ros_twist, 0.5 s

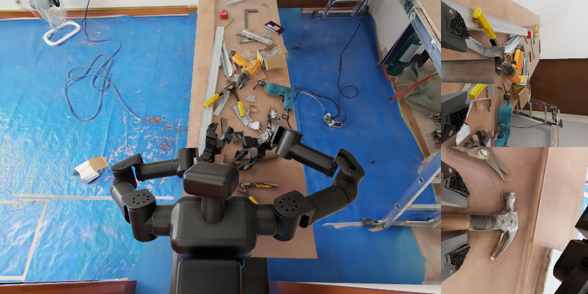R 348 -100 20, -16 60 -79, 97 24 -1, 37. L 507 -24 123, 93 -30 -21, -31 -95 0, 55. Camera -161 -41 1182, 46 2 -89, 1 -100 -2

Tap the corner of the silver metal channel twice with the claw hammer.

right_twist: {linear: {x: 0.005, y: -0.027, z: 0.051}, angular: {x: 0.00, y: 0.00, z: 0.00}}
right_gripper: {position: 0.038}
left_twist: {linear: {x: -0.037, y: 0.011, z: 0.037}, angular: {x: 0.00, y: 0.00, z: 0.00}}
left_gripper: {position: 0.056}
